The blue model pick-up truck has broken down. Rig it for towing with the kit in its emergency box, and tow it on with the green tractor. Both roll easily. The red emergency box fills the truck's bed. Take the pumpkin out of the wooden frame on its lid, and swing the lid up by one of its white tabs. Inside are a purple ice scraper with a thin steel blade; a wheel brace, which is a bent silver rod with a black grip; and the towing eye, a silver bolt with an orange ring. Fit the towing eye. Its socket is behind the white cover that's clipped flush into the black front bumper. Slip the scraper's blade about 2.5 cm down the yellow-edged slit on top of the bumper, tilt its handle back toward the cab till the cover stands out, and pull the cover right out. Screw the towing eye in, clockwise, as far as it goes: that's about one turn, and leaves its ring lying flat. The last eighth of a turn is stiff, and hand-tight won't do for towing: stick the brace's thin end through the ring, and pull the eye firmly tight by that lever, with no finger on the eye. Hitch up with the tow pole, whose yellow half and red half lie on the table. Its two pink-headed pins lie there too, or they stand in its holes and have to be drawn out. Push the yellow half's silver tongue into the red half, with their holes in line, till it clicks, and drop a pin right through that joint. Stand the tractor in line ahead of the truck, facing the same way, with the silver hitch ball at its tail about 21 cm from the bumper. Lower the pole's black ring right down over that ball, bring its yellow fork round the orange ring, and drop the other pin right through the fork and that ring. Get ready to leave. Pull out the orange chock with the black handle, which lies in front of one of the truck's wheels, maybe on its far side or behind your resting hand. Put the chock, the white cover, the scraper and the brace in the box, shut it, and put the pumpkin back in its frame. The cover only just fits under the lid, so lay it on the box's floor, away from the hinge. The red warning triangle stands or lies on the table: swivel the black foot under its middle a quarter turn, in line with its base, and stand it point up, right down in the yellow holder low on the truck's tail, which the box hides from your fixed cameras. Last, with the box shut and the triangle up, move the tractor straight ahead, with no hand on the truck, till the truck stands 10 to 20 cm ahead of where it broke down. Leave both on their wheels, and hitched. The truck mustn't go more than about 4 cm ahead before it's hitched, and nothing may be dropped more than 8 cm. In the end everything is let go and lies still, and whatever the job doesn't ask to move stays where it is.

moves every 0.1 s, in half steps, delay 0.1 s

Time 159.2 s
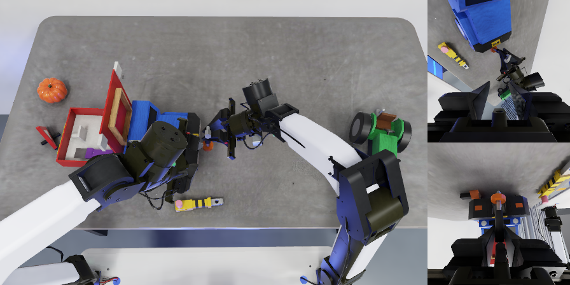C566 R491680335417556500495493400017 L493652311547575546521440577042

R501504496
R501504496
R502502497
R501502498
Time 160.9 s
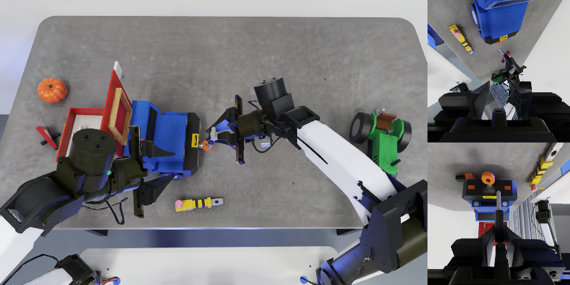C566 R494664326414551501499499400017 L481645302569561539498447585042

R492462450512492522490 L503502488487502480500
R488450435511490527490 L504502483485504476500
R490460457510492521490 L503500488490504482500
R487464458508492520490 L504500491490504482500
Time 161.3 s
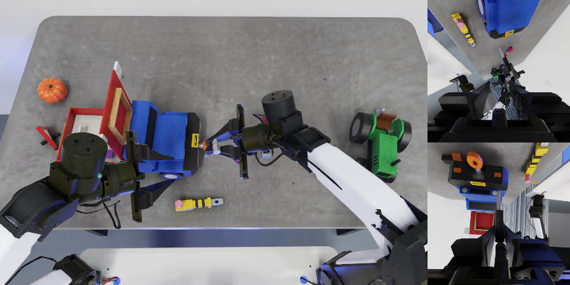C566 R494658317408540500503506400017 L480645300576555535493454588042

R485464447509490523490 L503504492488506478500
R483456439511488527490 L503504492487506477500
R489464459508492520490 L503500492490506482500
R490470467507496519490 L502498494492506483500
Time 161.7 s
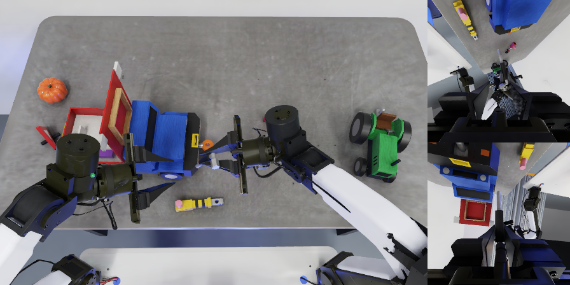C566 R491652307404528497507512401017 L480647299582549530490461591042

R492476468507496519490 L502500494491506485500
R491474470508496517490 L503500495493506486500
R494476477506496516490 L503498495493504488500
R494480480506498513490 L503498495493504488500
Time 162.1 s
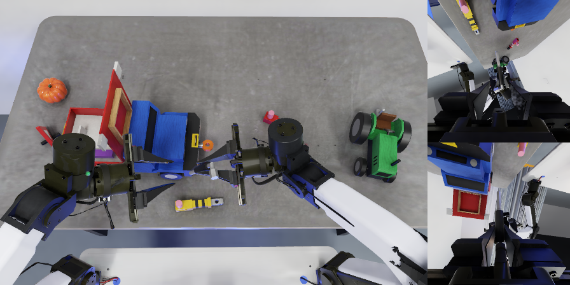C566 R490649301402519495508516402017 L480647299586543526490465593042

R497484483505498511490 L502500494494504491500
R497484486505498511490 L502500494496504492500
R496486488504500508490 L501500496496504492500
R498488492503500507490 L502498497496502495500
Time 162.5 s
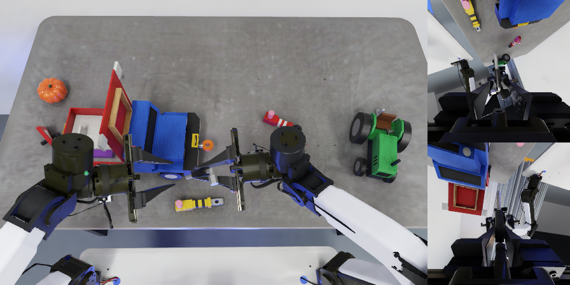C566 R489647298401514494508518402017 L480648298589540523490468594042

R499490497 L500502493488508485500
R500492500 L499504490480512475500
R500494500 L500502488484512480500
R500494500 L504494491493506488500
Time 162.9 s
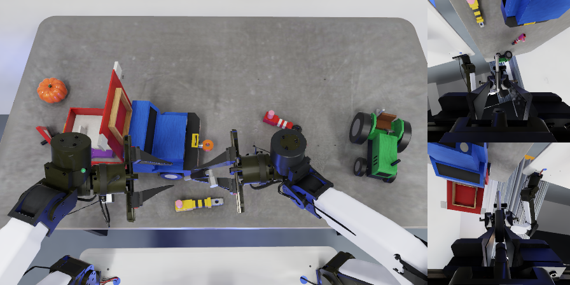C566 R489646297401513494508518402017 L480649298592534517491476597042

R500494500 L502494494499502494500
R500496500 L501496496
L501498496
L501498496
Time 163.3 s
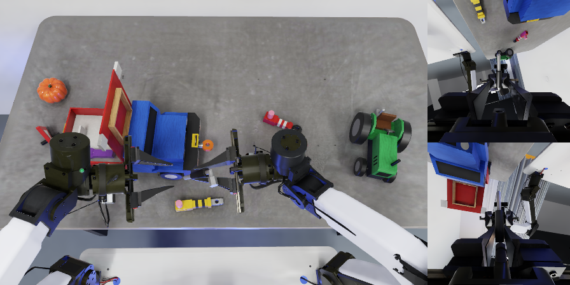C566 R489646297401512494508519402017 L480648297593532516491477597042

hold
hold
hold
hold
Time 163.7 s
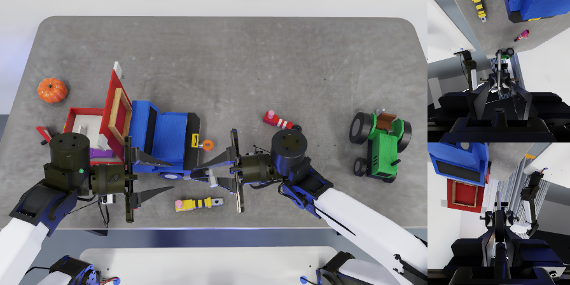C566 R489646297401512494508519402017 L480648297594531515491478597042

L520510506497506501500
L537518510494510501500
L532514509496506502500
L527506510499502502500
L527504510
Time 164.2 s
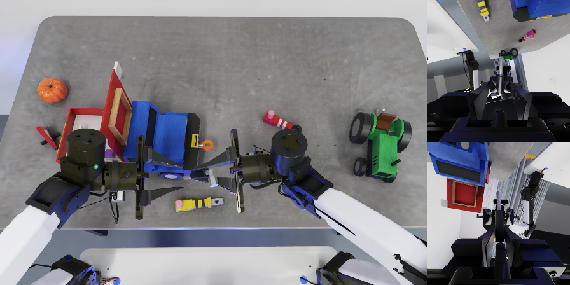C566 R489646297401512494508519402017 L486651298594532509497482598042

L525506509
L517504507502500501500
L514506507
L514506504
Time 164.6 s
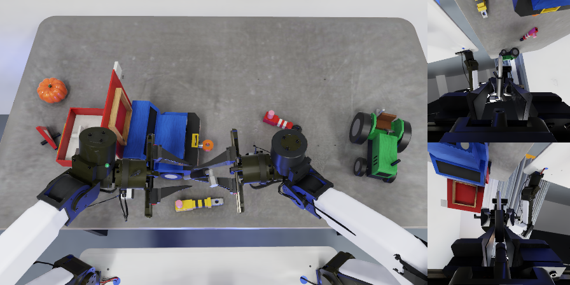C566 R489646297401512494508519402017 L490652299594532508498482598042

L516504505
L516504505
L514508504
L509506504
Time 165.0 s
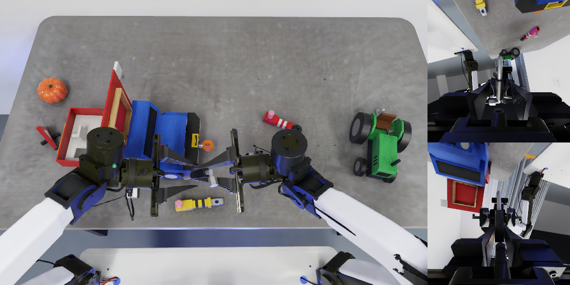C566 R489646297401512494508519402017 L493653299594532508498481598042

L504504505
L502502504
L501502503500498500460
L501502503500498500460
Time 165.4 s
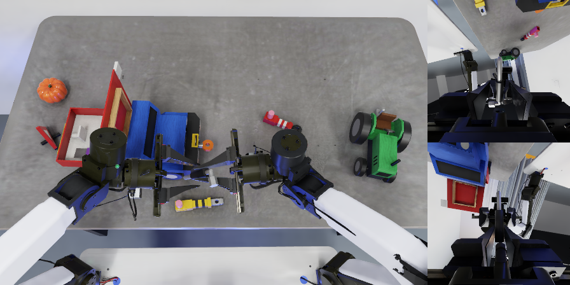C566 R489646297401512494508519402017 L493653299594532508498481598034

L501502503500498500474
L501500503500500500484
L500500500500500500484
L499500502500500500484
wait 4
R500500500500500500520
R500500500500500500520
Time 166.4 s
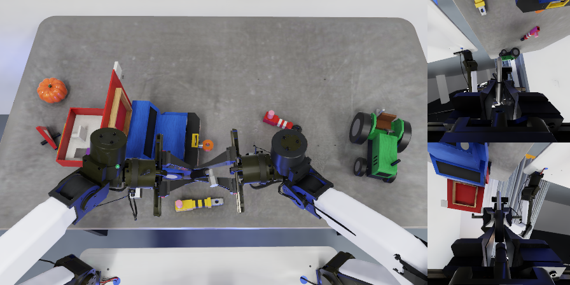C566 R489646297401512495508519402019 L493654299594532508498482598017

R500500500500500500515
hold
hold
hold
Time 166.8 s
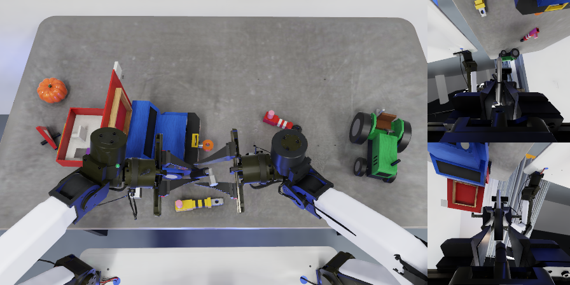C566 R489646297401512495508519402035 L493654300594532508497482598017

hold
R522498500
R539496502
R542498501
R524504499
R520504499499498497507
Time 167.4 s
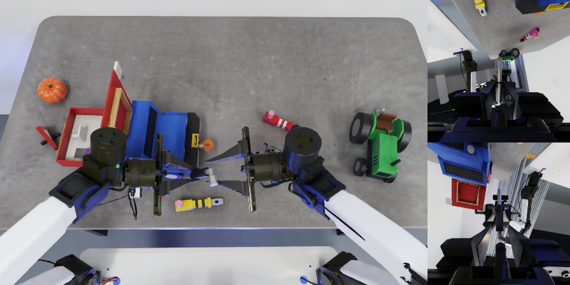C566 R495644297401511495507519402035 L493654300594532508498482598017

R523504501501498498507
R523502501
R520502499
R517502499
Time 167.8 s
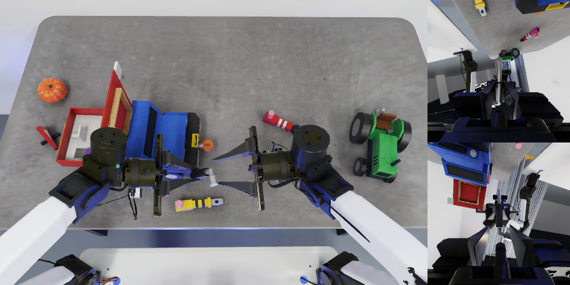C566 R499644298401511494508520402042 L493654300594532508498482598017

R516502498
R516502498
R514504500
R509504501
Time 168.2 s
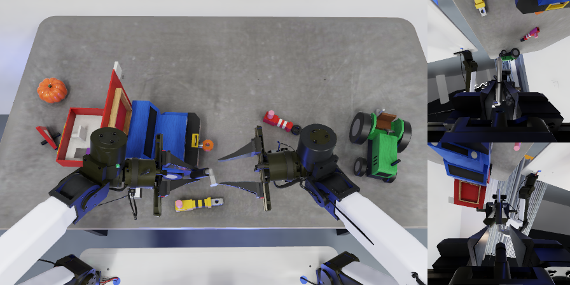C566 R501643297401511494508520402042 L493654300594532508498482598017

R503504499
R501504498
hold
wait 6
R505508511502500489500 L474490492506494506490
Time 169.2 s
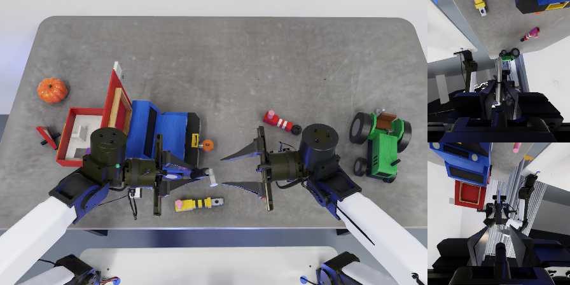C566 R502644298401512494508520402042 L493654299594532508498482598017

R511516519505500482500 L446480484511488512490
R513522523506500476500 L431478481512486518490
R509520515505500482500 L451494487507490514490
R509522515506500480500 L447506489505492518490
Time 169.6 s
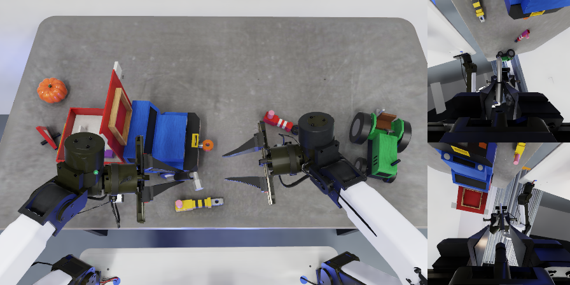C566 R504646301403522494511521403042 L484648297592536516493474596017

R512522522508500477500 L433508489507492522490
R515524524508500474500 L423504483509494523490
R511520517506500480500 L446508484505498518490
R511520517506500480500 L449514486503502517490
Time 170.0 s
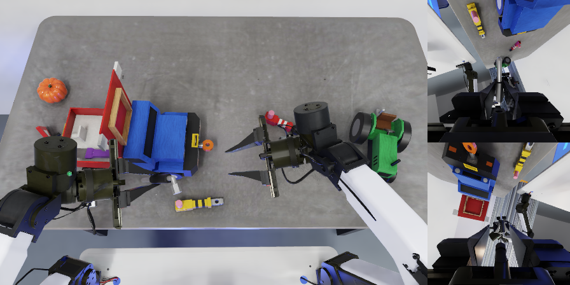C566 R506650304406535494514523404042 L472648295586545523491468594017

R512522522508502477500 L436518492505502522490
R515526524509502475500 L426522489505504525490
R512520518506500480500 L448518488502506518490
R511518519506500480500 L451522492501506517490
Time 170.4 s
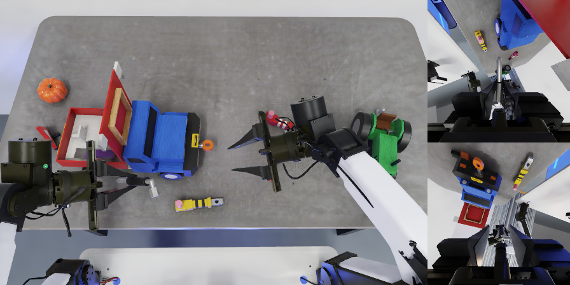C566 R508653308412547496517525405042 L460650295579555526495464593017

R513520523508500477500 L440524501502504523490
R516524527508500474500 L430530502500506526490
R512520518506500480500 L449524498498506521490
R512520518506500480500 L452526504496506521490
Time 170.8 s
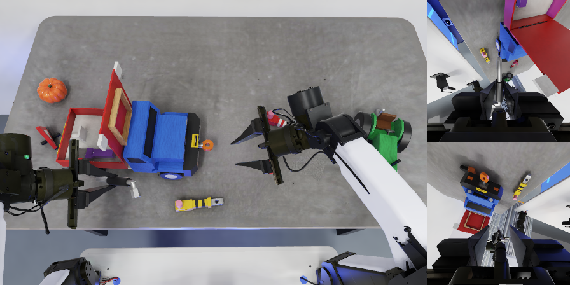C566 R510656312419558498521526406042 L449654296572565525501462593017

R513520523506500476500 L442530515496504524490
R517524525509500472500 L432536520494502527490
R513520516506500480500 L451526509494502520490
R512520518504500479500 L457524515491502521490
